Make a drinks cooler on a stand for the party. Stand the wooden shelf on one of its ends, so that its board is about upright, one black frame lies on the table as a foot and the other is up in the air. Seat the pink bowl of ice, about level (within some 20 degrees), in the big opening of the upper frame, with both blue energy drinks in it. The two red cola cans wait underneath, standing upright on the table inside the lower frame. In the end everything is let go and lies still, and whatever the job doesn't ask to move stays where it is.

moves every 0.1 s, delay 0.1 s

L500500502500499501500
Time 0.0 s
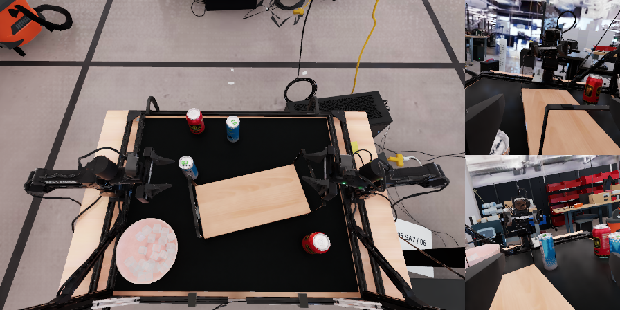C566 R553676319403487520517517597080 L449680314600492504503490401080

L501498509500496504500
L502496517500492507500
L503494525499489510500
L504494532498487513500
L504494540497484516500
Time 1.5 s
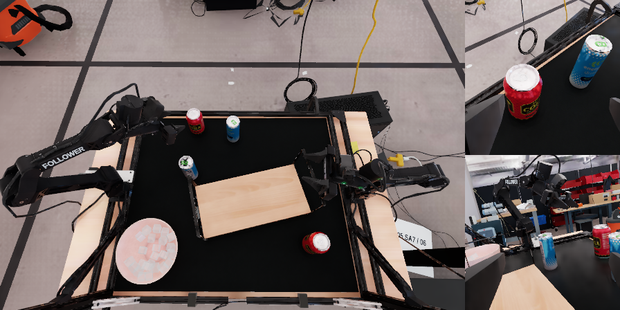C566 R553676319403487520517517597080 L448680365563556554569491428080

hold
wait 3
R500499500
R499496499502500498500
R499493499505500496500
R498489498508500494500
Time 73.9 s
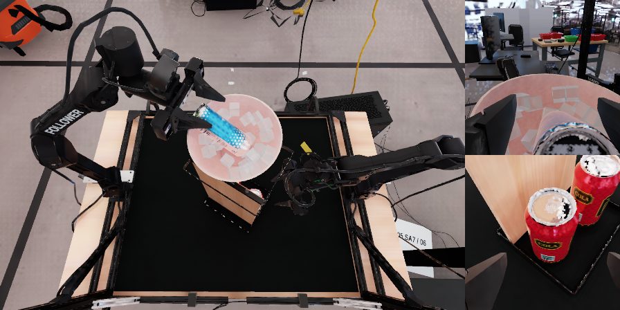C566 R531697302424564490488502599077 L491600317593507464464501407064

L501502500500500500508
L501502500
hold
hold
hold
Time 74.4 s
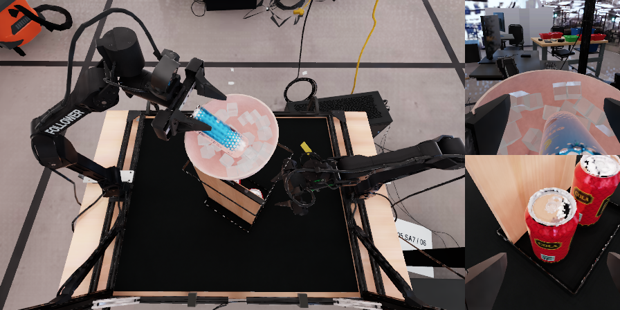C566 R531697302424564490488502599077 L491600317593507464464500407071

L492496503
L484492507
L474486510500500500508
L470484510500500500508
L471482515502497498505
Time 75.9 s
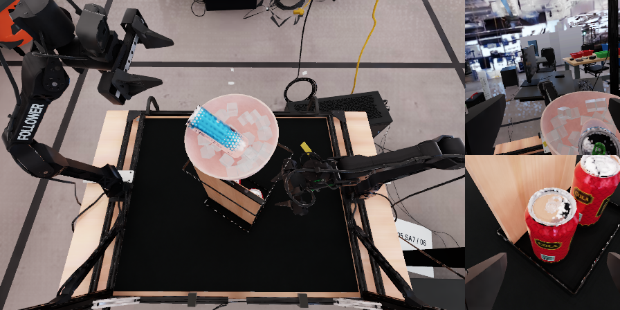C566 R531697302424564490488502599077 L468582333598493482483516403079

hold
L503503503
L514514513497497502500
L528530526494493504500
L540547539492490507500
L547565546490487510500
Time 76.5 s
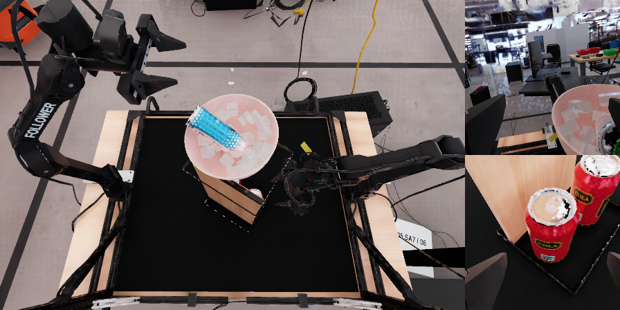C566 R531697302424564490488502599077 L478593342599497490490510401079

L547581548489485512500
L545595546489483513500
L538607541490482514500
L528615534492481516500
L515616526493481516500
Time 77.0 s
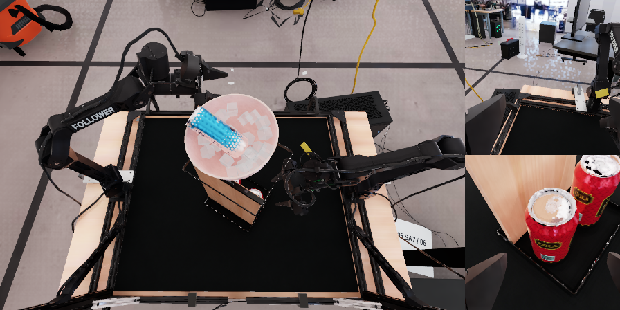C566 R531697302424564490488502599077 L497643363596522518519494402079

L502611518495482516500
L492603511496484516500
L485589506498486514500
L482571502498489511500
L483551500499492508500
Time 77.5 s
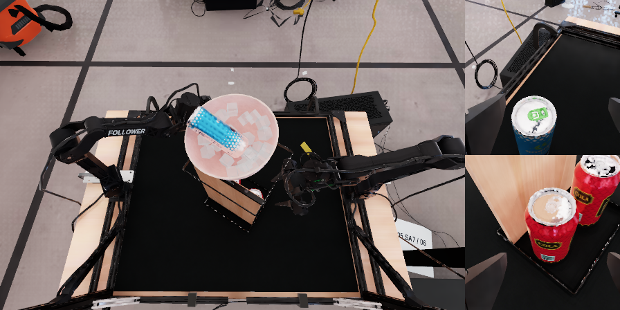C566 R531697302424564490488502599077 L494687367581545538543498410079

L489530500500495506500
L495512500500497503500
L499502500
hold
hold
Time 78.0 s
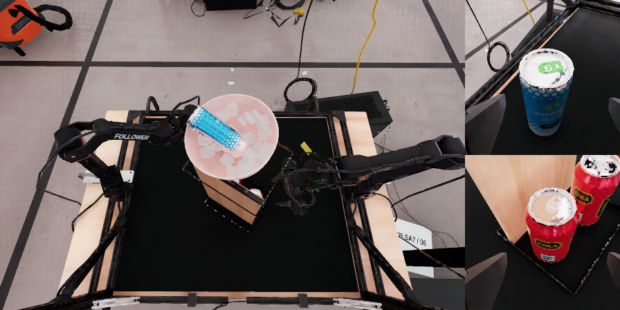C566 R531697302424564490488502599077 L490698367575551542549500413079

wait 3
L505505507
L511509514500499499500
L509506511
L509505507
L510507505
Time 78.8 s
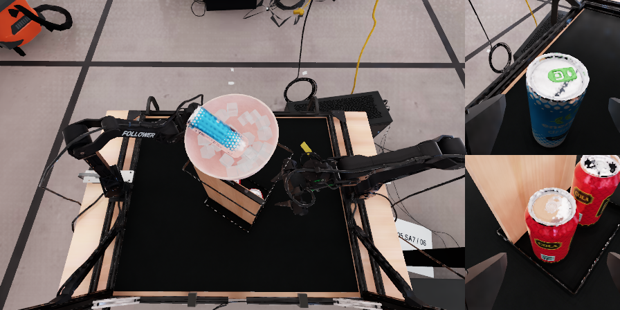C566 R531697302424564490488502599077 L493700371575550543550500414079

L511507506
L508504504
L506503504500500500489
L505503503500500500489
L505504503500500500493
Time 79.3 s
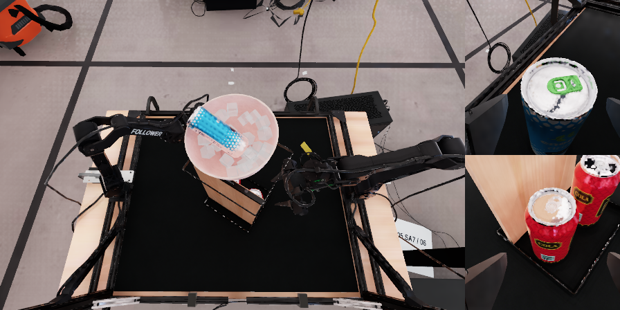C566 R531697302424564490488502599077 L497703373575550543550500413069

L505503502
L504502503
L504502503
L505503502
L503501501
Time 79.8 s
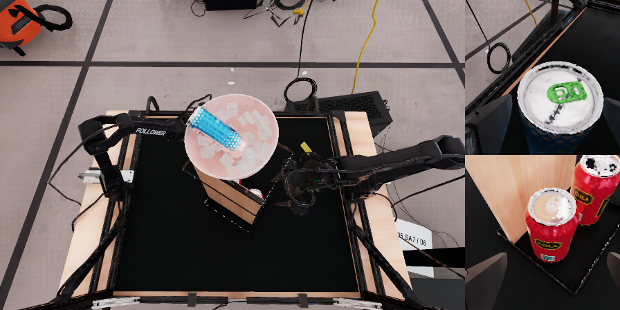C566 R531697302424564490488502599077 L499705374575550543550500413069

L501501500500500500471
L500500500500500500471
L500500500500500500483
L500500500500500500488
L500500500500500500488
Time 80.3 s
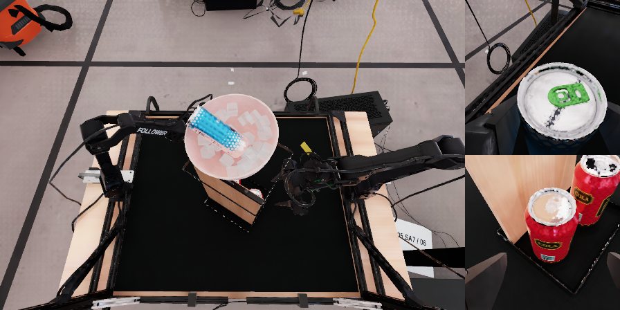C566 R531697302424564490488502599077 L500705375575550543550500414053

L500500500500500500488
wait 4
L500489500
L501477500501500499490
L501464502
L501457505501499497490
L500451510501498494490
L500448514501497491490
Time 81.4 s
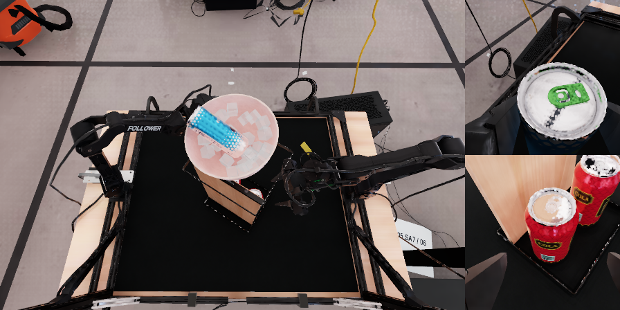C566 R531697302424564490488502599077 L500689376575548545551499414053

L498445514501497487490
L495444511502497485490
L492445506502498485490
L490444501503499486490
L488444495503500486490
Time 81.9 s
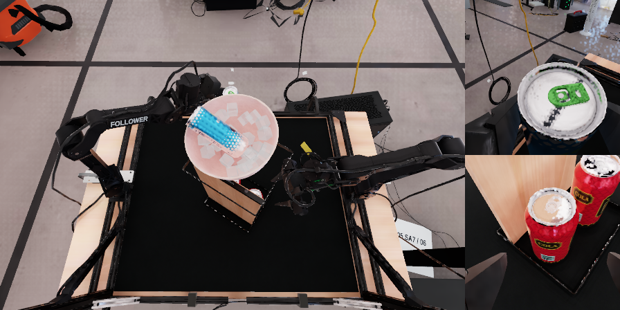C566 R531697302424564490488502599077 L498666381581531549554490417053

L487445492502500486490
L486446489502501487490
L486447487502502488490
L485447485502502489490
L485449483502503489490
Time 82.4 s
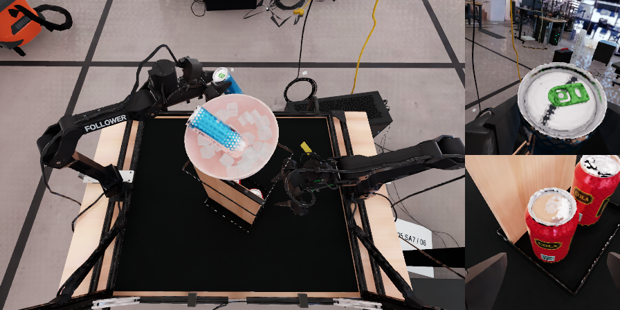C566 R531697302424564490488502599077 L492640377587511549550481415053

L485450481501503490490
L485449480502504490490
L485449478501504490490
L485450478501504491490
L485452477500505492490
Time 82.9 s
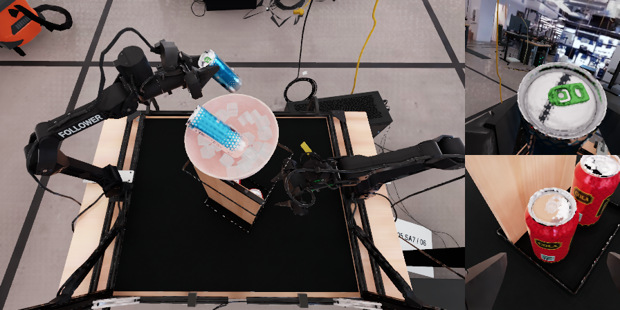C566 R531697302424564490488502599077 L485613366590494543540474412053

L485453476500505492490
L486453475500506492490
L487453473500507492490
L487454472499507492490
L488455471498508493490
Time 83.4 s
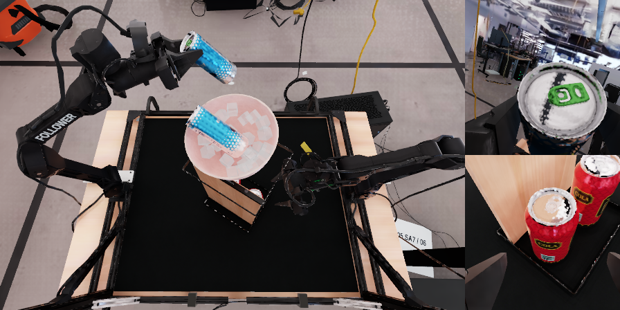C566 R531697302424564490488502599077 L479592356592484535529470409053

L491457469497510494490
L495461466496512495490
L504476467494513498490
L511488470493514500490
L519505477493512503490
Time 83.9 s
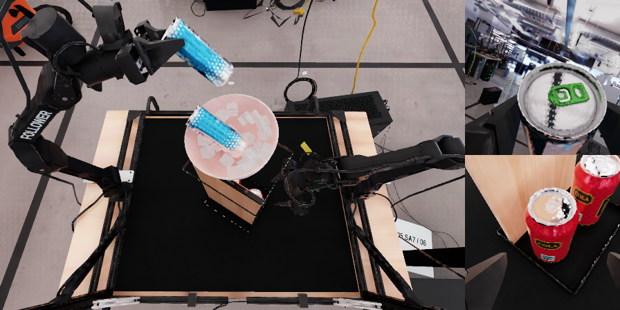C566 R531697302424564490488502599077 L479575338596479516507460409053

L524517482493510505490
L519516488495507504490
L517518491496505503490
L519523493496505504490
L519523494497505504490
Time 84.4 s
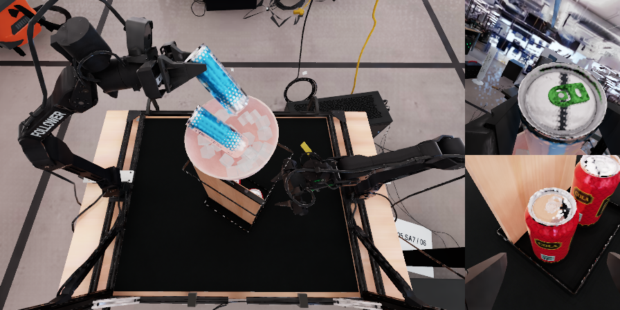C566 R531697302424564490488502599077 L488583332599487506499452412053

L513522492498502503490
L509522488499501501490
L504519487
L502516489
L500508493
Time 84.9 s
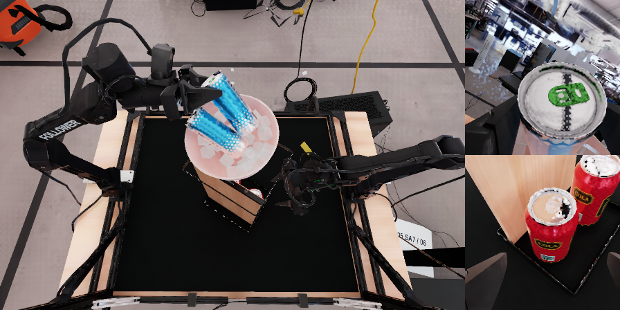C566 R531697302424564490488502599077 L493594327599490504498449414053

L501504497
L502504500499501501514
L503506499499501502505
L503505500500500502516
L501501500500500500511
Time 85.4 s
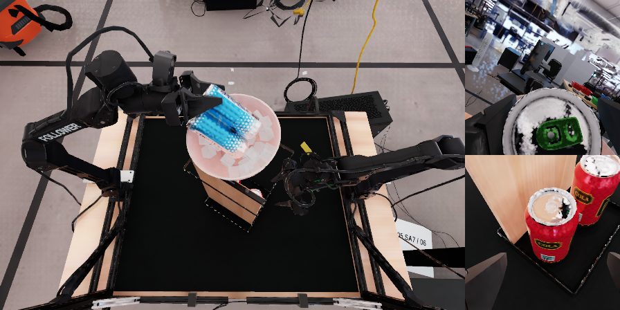C566 R531697302424564490488502599077 L493597326600492503498449414063

L500500500500500500508
hold
hold
hold
hold
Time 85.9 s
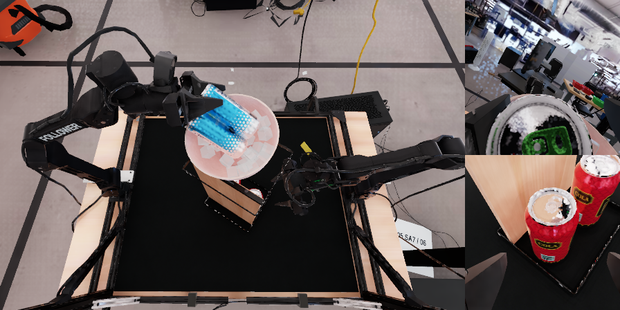C566 R531697302424564490488502599077 L494597326600492503498449414071

L490495503
L479490506
L472487508500500500508
L473487508500500500508
L478490507500500500505
L484493505
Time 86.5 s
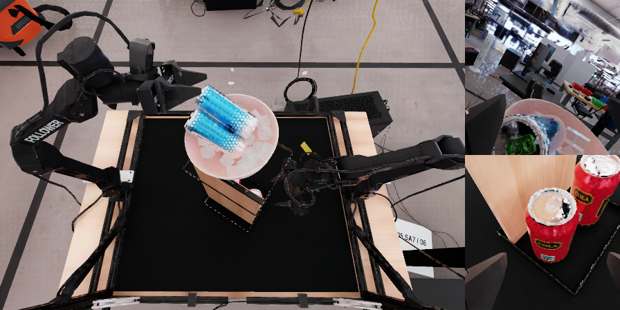C566 R531697302424564490488502599077 L483591329600491503498449414078

L481490504
L475484505
L482488503
L494496501
hold
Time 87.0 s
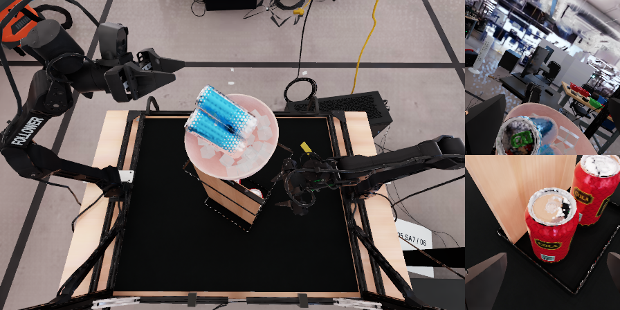C566 R531697302424564490488502599077 L474585331600491502497449414079

hold
hold
hold
hold
hold
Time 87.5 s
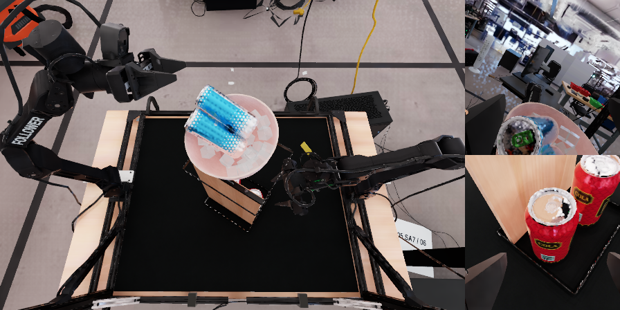C566 R531697302424564490488502599077 L474586331600491503498449414079

hold
hold
hold
hold
hold
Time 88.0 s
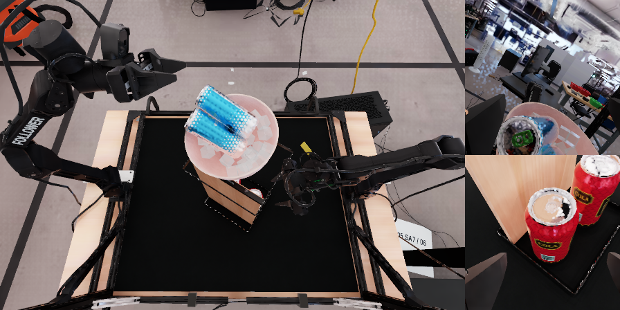C566 R531697302424564490488502599077 L474586331600491503498449414079

hold
hold
hold
hold
hold
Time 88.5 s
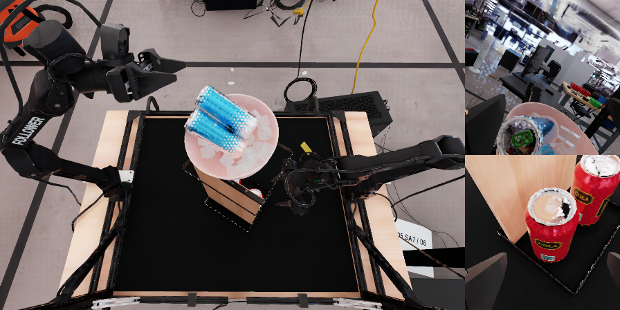C566 R531697302424564490488502599077 L474586331600491503498449414079

done
